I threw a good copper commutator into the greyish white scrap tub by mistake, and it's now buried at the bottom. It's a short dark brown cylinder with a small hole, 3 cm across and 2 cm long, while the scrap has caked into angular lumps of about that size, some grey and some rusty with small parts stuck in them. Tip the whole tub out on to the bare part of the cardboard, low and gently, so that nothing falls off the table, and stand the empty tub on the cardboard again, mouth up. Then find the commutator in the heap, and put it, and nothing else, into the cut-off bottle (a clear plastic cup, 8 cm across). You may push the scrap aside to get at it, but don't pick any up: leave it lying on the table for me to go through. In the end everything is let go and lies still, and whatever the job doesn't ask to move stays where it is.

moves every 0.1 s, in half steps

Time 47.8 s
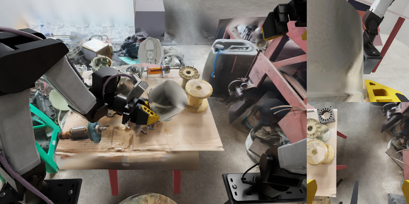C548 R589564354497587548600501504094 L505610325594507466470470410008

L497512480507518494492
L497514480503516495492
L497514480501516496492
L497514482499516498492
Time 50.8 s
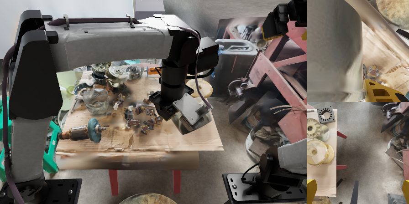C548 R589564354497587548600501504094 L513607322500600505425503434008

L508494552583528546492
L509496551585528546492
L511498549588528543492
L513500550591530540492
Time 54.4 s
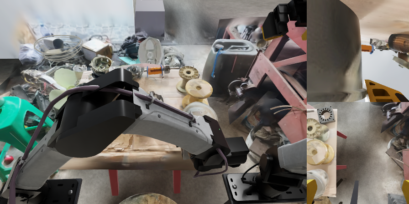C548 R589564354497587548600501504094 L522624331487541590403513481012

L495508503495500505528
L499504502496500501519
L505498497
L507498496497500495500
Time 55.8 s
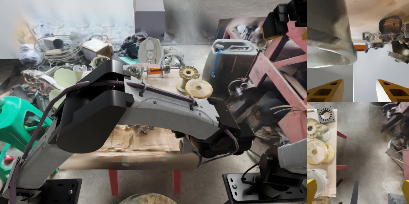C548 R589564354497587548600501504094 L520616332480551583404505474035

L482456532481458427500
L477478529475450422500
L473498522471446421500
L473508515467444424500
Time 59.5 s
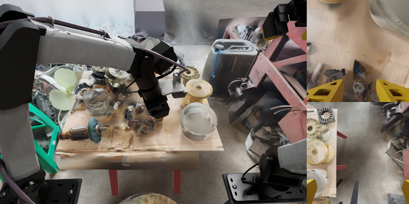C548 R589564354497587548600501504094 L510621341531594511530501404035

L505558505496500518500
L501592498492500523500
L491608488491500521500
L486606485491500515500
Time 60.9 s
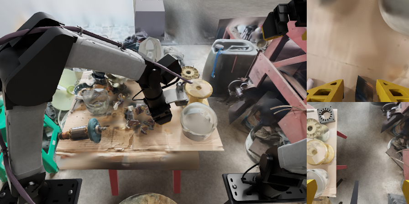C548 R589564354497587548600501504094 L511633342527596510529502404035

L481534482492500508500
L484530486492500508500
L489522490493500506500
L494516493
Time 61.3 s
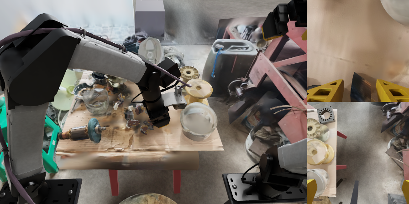C548 R589564354497587548600501504094 L510636340524597508529501404035

L497510495
L497504497
hold
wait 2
L500500500500500500494
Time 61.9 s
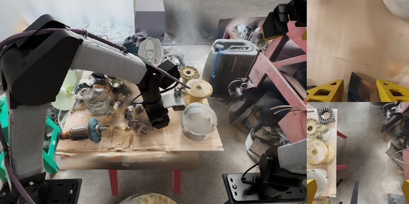C548 R589564354497587548600501504094 L509637340523597507529500404034

L501500502502500499494
L501500502502500499488
L501498502502500499488
L502498501502500499488
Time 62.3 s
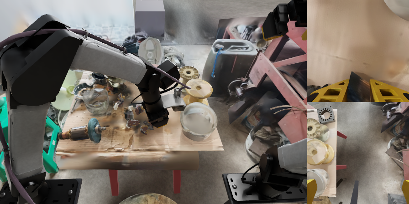C548 R589564354497587548600501504094 L509637340523597506529500404019

L502498501502500499489
L502498501502500499490
L501498502502500499494
L501498502502500499494
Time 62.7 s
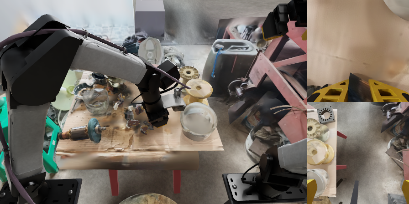C548 R589564354497587548600501504094 L509637340523597506529499404018

L501498504502500499494
L501498502502500499504
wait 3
L501490502
L501480502
L502448501
L502418501
L503378510503502495500
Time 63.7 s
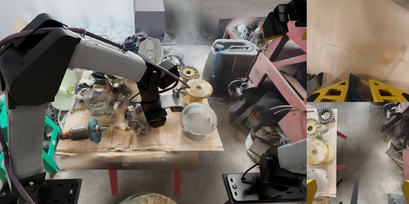C548 R589564354497587548600501504094 L506635337517599502529497404018

L508348523508504490500
L481350538511516489500
L450368546513526493500
L406402550510540499500
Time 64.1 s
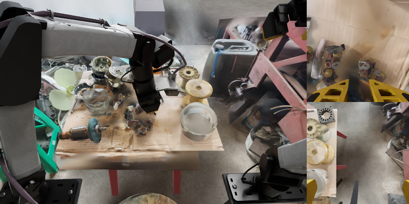C548 R589564354497587548600501504094 L498618341515599501525498403018

L383424552509550504500
L371434553510560506500
L366438550508566508500
L366448548508568508500
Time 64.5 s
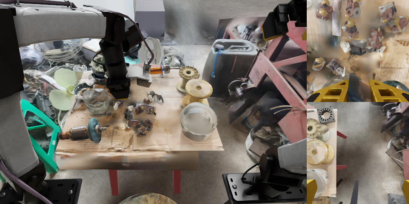C548 R589564354497587548600501504094 L475612348508600496505496400018

L369454551511568510500
L381462550512564507500
L390468546512560507500
L418472534512550505500
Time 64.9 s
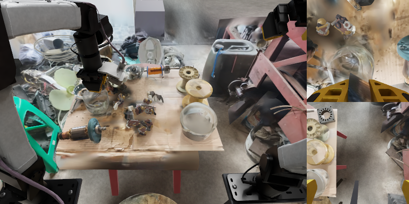C548 R589564354497587548600501504094 L454612355502600495480496402018

L440474522510542506500
L470472512507530502500
L487472506506520500500
L495472503506512498500
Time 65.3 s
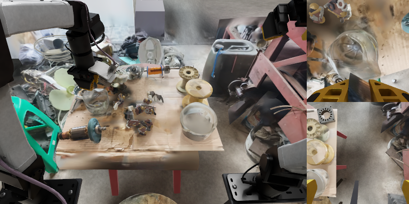C548 R589564354497587548600501504094 L448612356499600496468496405018

L497472503505506497500
L499472502505504497500
L499472502505504497500
L499474504505502497500
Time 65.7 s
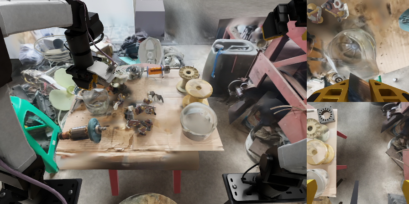C548 R589564354497587548600501504094 L448610356499600497466496406018

L502480508505502497500
L503488505
L502496501
hold
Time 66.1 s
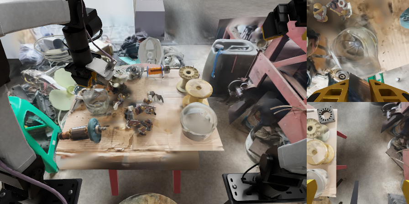C548 R589564354497587548600501504094 L448609357499600499465499406018

hold
L506514500
L508528500
L509558496
L510588489
L505600478490498503500
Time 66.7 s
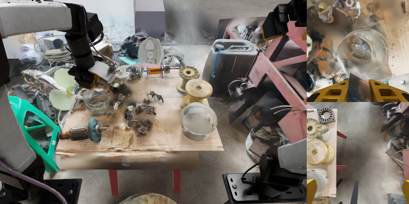C548 R589564354497587548600501504094 L448614359501600504465504406018

L502600477488498503500
L502586475486498504500
L502574475485498504500
L502558475485498504500
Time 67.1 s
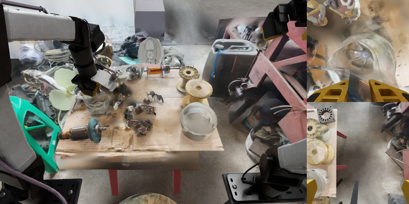C548 R589564354497587548600501504094 L448622359501600504465504406018

L502548477486498504500
L502544477486498504500
L502544477486498504500
L502542477486498504500
L502542477486498504500
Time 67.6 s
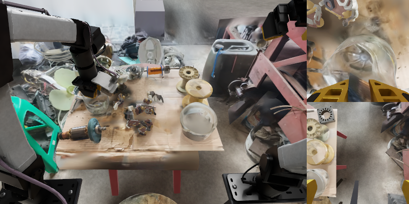C548 R589564354497587548600501504094 L448624358501600502465502406018

L501534481488498503500
L501518489
L501506498
hold
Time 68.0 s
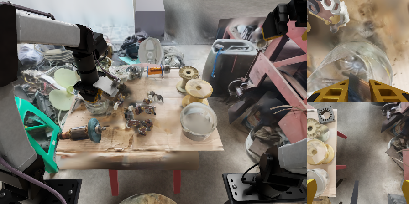C548 R589564354497587548600501504094 L449627356500600498466498406018

hold
L499502498500500500514
L499502498500500500508
hold
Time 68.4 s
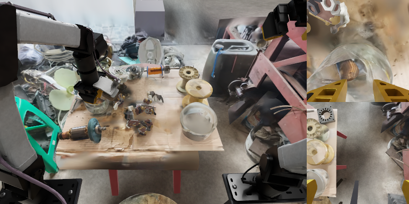C548 R589564354497587548600501504094 L449627356500600498466498406027

hold
hold
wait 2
L500488500
L500476500
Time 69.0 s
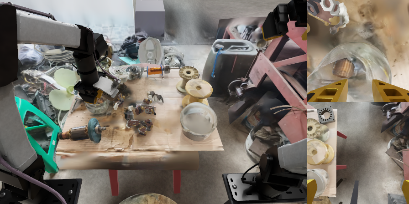C548 R589564354497587548600501504094 L449627356500600497466497406026

L501446502
L502418508
L504396514512502497512
L503384510515502496512
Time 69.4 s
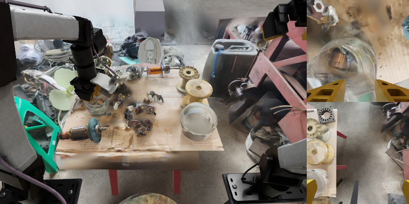C548 R589564354497587548600501504094 L448620353498600491466491406034

L495388489517500495530
L491396475517500495525
L486408464515500496535
L485420460514500496524
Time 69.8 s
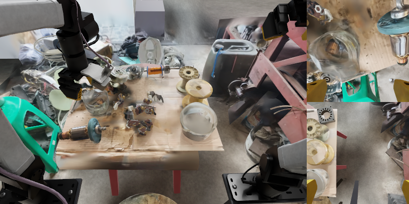C548 R589564354497587548600501504094 L446606347499600495466495406079

L487438468510500497519
L489456474508500498509
L494474485506500500505
L496480491
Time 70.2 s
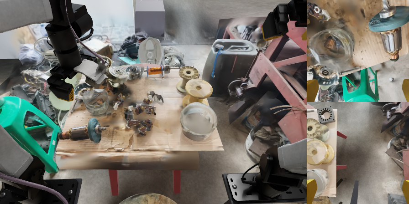C548 R589564354497587548600501504094 L445601344500600497466498406093

L496484493
L494484493
L495484495
L495484495
L495486497
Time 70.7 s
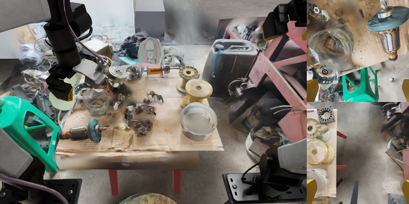C548 R589564354497587548600501504094 L445600343500600498466498406093

L498492499
L498496501
hold
hold
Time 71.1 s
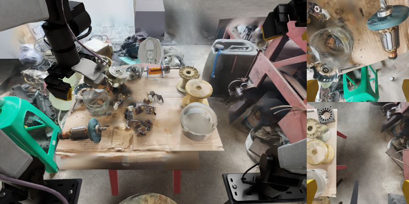C548 R589564354497587548600501504094 L444599343500600499466499406093

hold
hold
hold
hold
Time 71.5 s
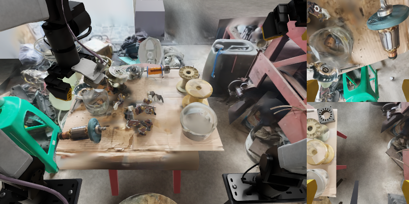C548 R589564354497587548600501504094 L444599343499600499466499406093

hold
hold
hold
hold
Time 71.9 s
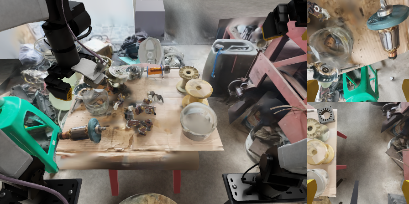C548 R589564354497587548600501504094 L444599343499600499466499406093

hold
hold
hold
hold
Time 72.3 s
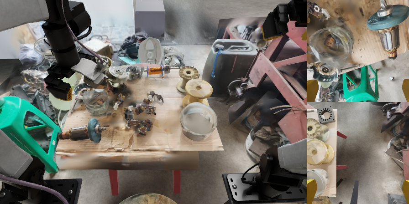C548 R589564354497587548600501504094 L444599343499600499466499406093

done
